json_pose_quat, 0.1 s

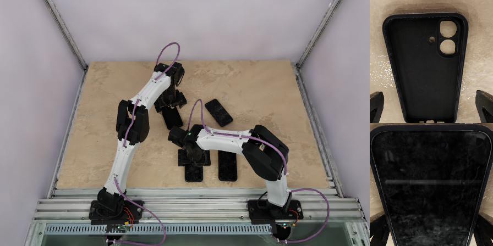R 184 3 13, -1 0 -100, 0 -100 0, 76. L 435 107 46, -2 1 -100, 34 -94 -1, 87. Camera -157 28 950, 50 1 -87, 0 -100 -1
{"right": {"position": [0.184, 0.003, 0.013], "rotation": [0.002, -1.000, 0.000, 0.006], "gripper": 0.076}, "left": {"position": [0.435, 0.107, 0.046], "rotation": [0.006, -0.985, -0.175, 0.009], "gripper": 0.087}}

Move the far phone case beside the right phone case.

{"right": {"position": [0.185, 0.004, 0.014], "rotation": [0.002, -1.000, 0.000, 0.002], "gripper": 0.088}, "left": {"position": [0.436, 0.106, 0.048], "rotation": [0.003, -0.985, -0.175, 0.006], "gripper": 0.088}}
